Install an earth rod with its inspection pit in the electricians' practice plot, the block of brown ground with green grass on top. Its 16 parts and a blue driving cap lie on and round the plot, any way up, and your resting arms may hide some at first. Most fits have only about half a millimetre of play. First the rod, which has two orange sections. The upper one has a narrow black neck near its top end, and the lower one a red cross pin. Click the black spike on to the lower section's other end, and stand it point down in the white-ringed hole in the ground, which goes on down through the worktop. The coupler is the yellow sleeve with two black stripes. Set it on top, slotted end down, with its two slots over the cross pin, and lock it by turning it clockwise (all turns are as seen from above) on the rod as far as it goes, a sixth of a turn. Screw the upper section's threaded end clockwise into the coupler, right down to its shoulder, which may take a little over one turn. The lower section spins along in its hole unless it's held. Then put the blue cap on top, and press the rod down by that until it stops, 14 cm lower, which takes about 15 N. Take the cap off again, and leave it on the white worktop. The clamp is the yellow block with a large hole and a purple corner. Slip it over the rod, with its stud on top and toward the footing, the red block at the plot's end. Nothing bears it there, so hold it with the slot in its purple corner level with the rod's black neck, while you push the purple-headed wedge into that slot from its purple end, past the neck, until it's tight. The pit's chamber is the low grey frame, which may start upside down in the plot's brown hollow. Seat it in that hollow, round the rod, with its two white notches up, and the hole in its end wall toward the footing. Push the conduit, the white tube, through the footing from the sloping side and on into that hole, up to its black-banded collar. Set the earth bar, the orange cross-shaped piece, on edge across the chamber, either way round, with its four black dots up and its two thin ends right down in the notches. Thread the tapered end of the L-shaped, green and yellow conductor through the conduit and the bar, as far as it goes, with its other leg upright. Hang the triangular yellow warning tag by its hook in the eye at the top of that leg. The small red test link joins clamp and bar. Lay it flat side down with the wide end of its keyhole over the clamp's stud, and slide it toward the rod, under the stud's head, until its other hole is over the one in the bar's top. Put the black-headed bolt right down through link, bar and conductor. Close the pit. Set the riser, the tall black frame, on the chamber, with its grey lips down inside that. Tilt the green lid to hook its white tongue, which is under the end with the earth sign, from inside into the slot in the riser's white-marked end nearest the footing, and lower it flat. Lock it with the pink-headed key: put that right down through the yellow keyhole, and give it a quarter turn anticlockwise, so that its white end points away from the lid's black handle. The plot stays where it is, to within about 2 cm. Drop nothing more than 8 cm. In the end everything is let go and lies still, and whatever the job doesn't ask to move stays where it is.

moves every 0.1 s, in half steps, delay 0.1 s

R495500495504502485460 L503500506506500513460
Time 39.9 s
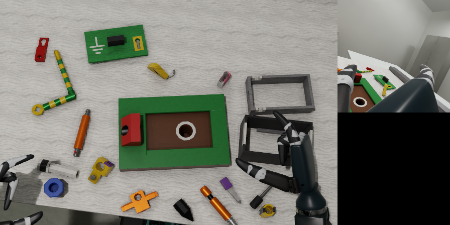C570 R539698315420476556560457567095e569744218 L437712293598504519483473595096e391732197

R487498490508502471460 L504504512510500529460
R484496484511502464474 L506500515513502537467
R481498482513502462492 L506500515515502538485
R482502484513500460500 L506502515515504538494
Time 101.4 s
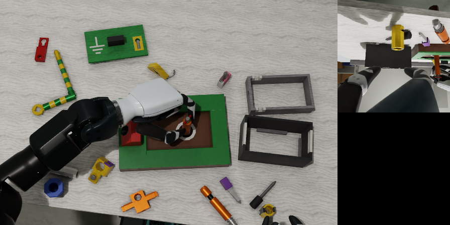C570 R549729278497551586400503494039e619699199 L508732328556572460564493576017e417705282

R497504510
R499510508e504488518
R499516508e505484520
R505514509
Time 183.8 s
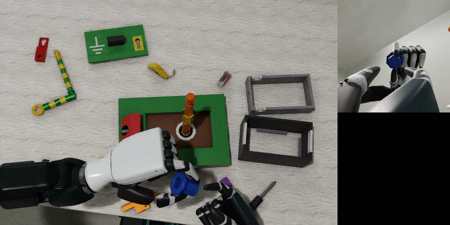C570 R516701287438427528488544589040e588737208 L509696289581545462559434547026e396686280

R485488506
R487488508e481512507
R487486508e479512507
R489488508
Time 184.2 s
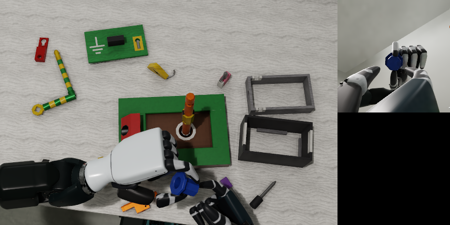C570 R513699288439427529487545588040e585738210 L509696289581545462559434547026e396686280

R489490506
R489488506 Le503488504
R491490505 Le503488506
R495496505
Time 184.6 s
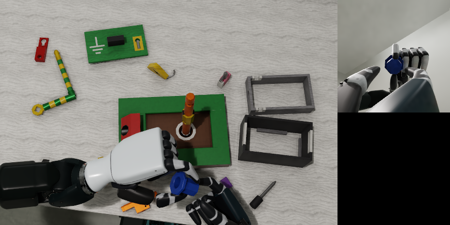C570 R512697289439426529487546588040e583739211 L509696289581545462559434547026e396685281

hold
R498504502
R498504502
R500504502
R500502502
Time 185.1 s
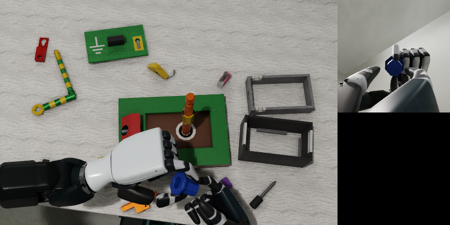C570 R511697289439426529487545588040e583739212 L509696289581545462559434547026e396685281

hold
hold
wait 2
R490492501502500498500
R480484503503500494500
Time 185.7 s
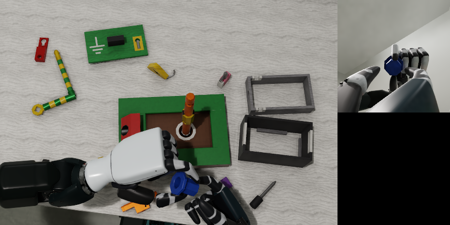C570 R511697290439427530488546588040e583739212 L509696289581545462559434547026e396685281

R478476503
R480474505
R484478504
R486482504
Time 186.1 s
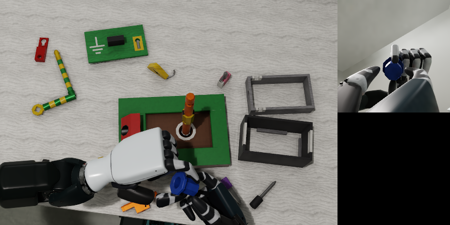C570 R508694291437428530490545589040e581739216 L509696289581545462559434547026e396685281

R492488501
R496494501
hold
hold
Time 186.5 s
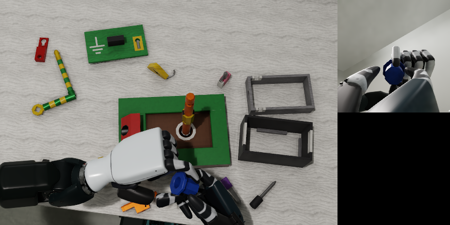C570 R507692291437428529489545589041e581739218 L509696289581545462559434547026e396685281

hold
R500500500498498500460
R500500500498498500460
R500500500500500500480
R500500498500500502480
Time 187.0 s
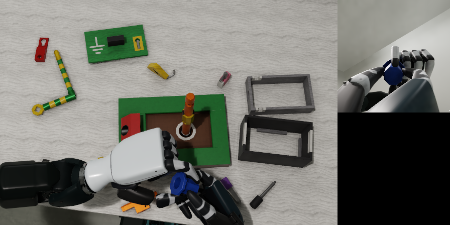C570 R506692291437428529489545588026e580739218 L509696289581545462559434547026e396685281

R500500500500500502480
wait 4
L500500500500500500532
L500500500500500500532
L500500500500500500521
L500500500500500500507
hold
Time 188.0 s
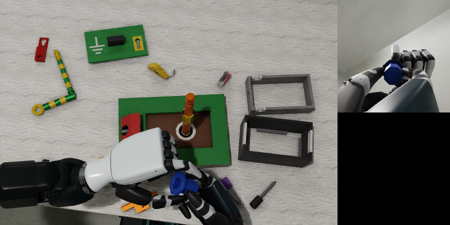C570 R506692291438427529488545588026e580740218 L509696289581545462559434547046e396684281

hold
L485494508
L468484514
L451476523500496500500
L443468524502492500500
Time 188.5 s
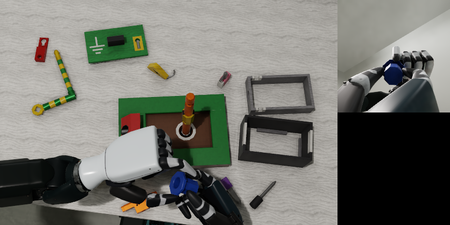C570 R506692291438427529488545588026e580739218 L505695290580545461559435547046e393682279

R499494506509500493490 L434470519502484500500
R500488512518498487490 L427474514500480500500
R500486516520498485490 L428480508498480500500
R505484520520500483490 L426488508501478506500
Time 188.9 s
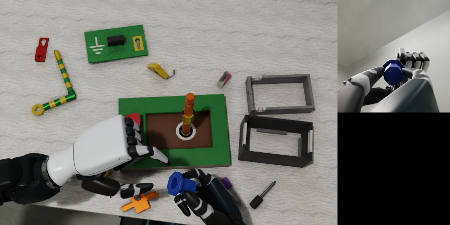C570 R505690291434428523489540591026e581738220 L493689294584545470554434552046e383676272

R504484518522500481490 L424492508501476508500
R503484520522500481490 L420492509501476510500
R502490514513500488490 L448496505501484506500
R502488514514498486490 L448498505501484510500
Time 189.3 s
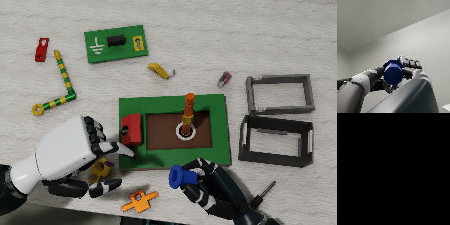C570 R505688294427433514492529595026e584734226 L479687296585550483549436559047e373669262

R500488514519498479490 L438500504500480514500
R503488520519500479490 L430502507500478516500
R505486520519498479490 L428506508500476518500
R503488520521496475490 L424510508499476520500
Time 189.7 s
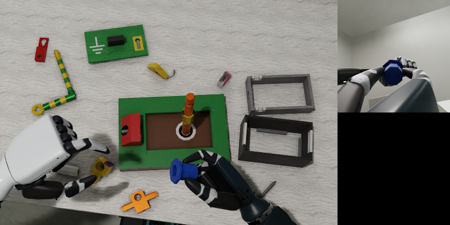C570 R505685296420440505493518598026e587730231 L468686297583556495546439564047e367662252

R503488520519498477490 L436510505498480518500
R503486522519500477490 L436514507496478519500
R503488520521498475490 L430518505495476521500
R502490518517498479490 L440516504494480517500
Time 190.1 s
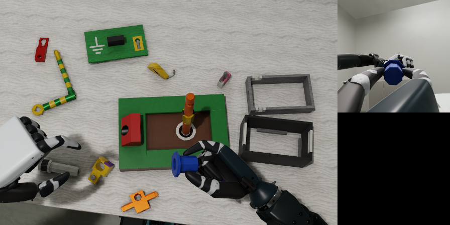C570 R505683298412452496492506600026e591723237 L455688299575566506543445571047e363655242

R503488520517498478490 L438518504492480515500
R501488520519498475490 L432524505488478518500
R503488520517498478490 L438524504488480516500
R505486522517498478490 L438526506487480512500
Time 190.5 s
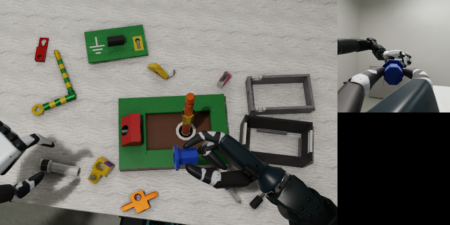C570 R505681301407466489490495599026e594716243 L443691300566574512538453580047e361649233

R503488522519496473490 L434534507483478510500
R503486520515498478490 L444532506485480510500
R503484522517498476490 L470518502493490505500
R501488522520496467490 L490508499
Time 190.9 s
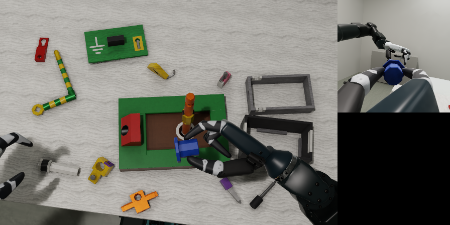C570 R505679303403482483486486598026e596708248 L434696301560579513531462587047e361647228

R504482528521498465490 L496504499
R504476530523498465490 L498504498
R504476530523496463490
R504478530521496463490
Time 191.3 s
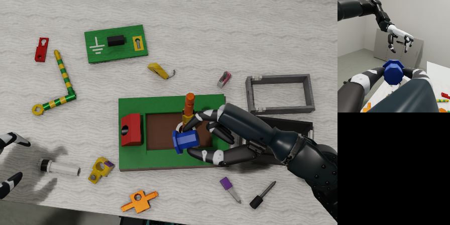C570 R504679307403507478477477595026e597697254 L433697301560579513531462587047e361646228

R504476530519496463490
R502476530519496463490
R502474530519498463490
R500472530519498463490
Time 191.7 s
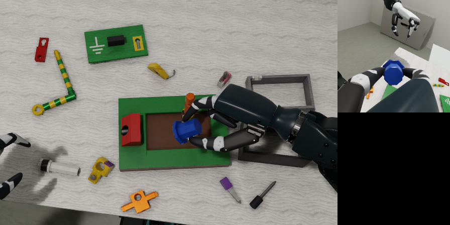C570 R504678311409535477466473590026e595684261 L433697301560579512531463588047e361646228

R500474530517498463490
R498474531515498462490
R498476529513498462490
R494474527513498462490
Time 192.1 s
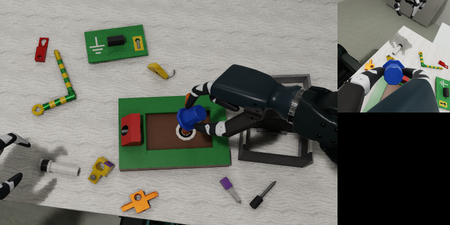C570 R505677316422560479458475587026e592671265 L433697301560579512531463588047e361646228

R492474527513498462490
R490474528511500462490
R489478526511500462490
R489480526509502460490
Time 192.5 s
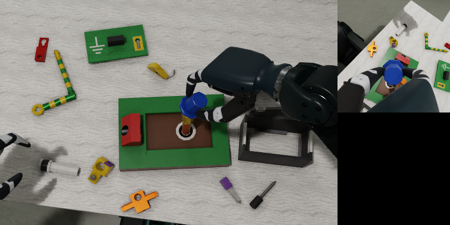C570 R505677321442579483451482585026e584658270 L433697301560579512531463588047e361646228

R489482526507504461490
R485482526505504461490
R485490522503506465490
R485496520502506469490
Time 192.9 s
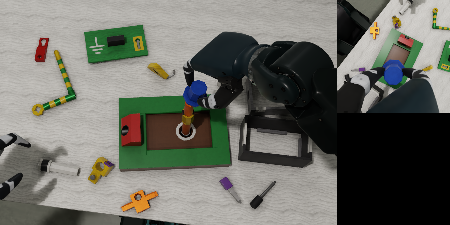C570 R506677326465593486450494586026e574647273 L433697301560579512531463588047e361646228

R485508512502504482490e462466503
R489514506501502494490e486478498
R495512505
R497510504
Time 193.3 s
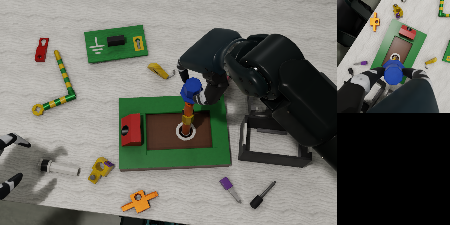C570 R504680328476596486451500587026e567642274 L433697301560579512531463588047e361646228

R496512503
R498514502
R498516502
R501514504e504494497
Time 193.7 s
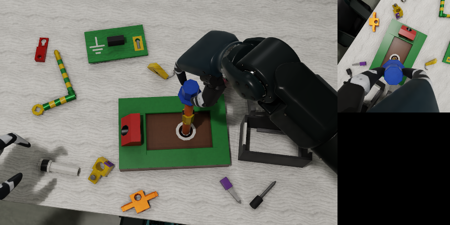C570 R503682328476596487451500587026e568642274 L433697301560579512531463588047e361646228

R501508504e503490496
R503498504
R499488504
R496492503
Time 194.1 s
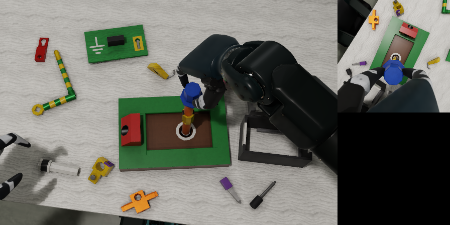C570 R504685328477596486452501588026e568642274 L433697301560579512531463588047e361646228

R498494502
R498496502
hold
hold
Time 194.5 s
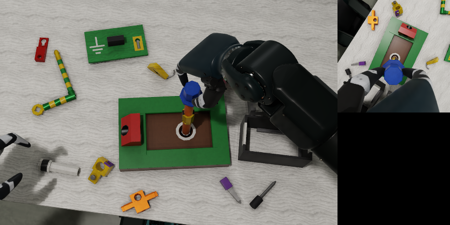C570 R504684328476596487452500588026e568642274 L433697301560579512531463588047e361646228

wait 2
R499504504499500504490
R497510506497500506490
R499512506497500504490
R502516502
R502516500
